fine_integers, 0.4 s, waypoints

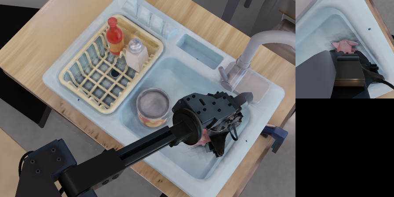R 307 -97 62, 1 -1 -100, -59 -80 0, 36. Camera 99 -119 738, 27 22 -94, 63 -78 0
30651,-9658,6199,29745,-9807,268,3647

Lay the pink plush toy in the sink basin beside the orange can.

30409,-9561,11725,29751,-9812,-46,5152
